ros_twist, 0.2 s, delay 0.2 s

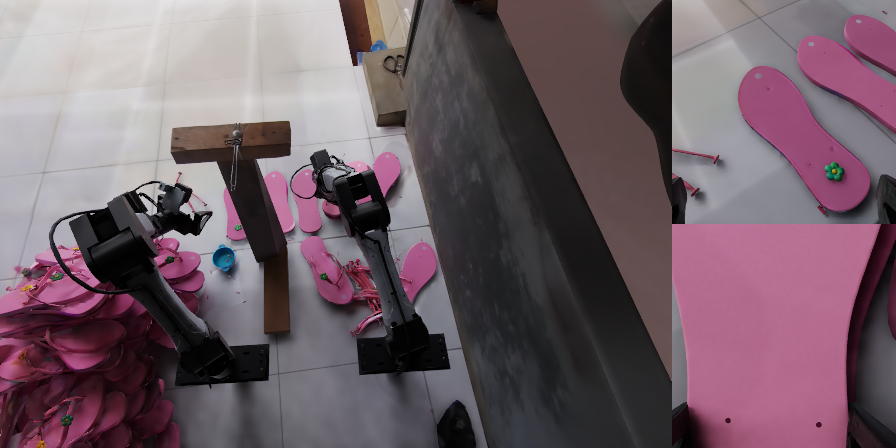R 528 -87 35, 31 -15 -94, -47 -88 -2, 70. L 435 330 175, 69 -44 -57, -53 -85 1, 95. Camera -112 -48 1089, 46 -3 -89, -6 -100 0

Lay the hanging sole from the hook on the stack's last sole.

right_twist: {linear: {x: 0.001, y: -0.005, z: 0.002}, angular: {x: -0.01, y: -0.01, z: -0.01}}
right_gripper: {position: 0.040}
left_twist: {linear: {x: 0.000, y: 0.000, z: 0.000}, angular: {x: 0.00, y: 0.00, z: 0.00}}
left_gripper: {position: 0.096}
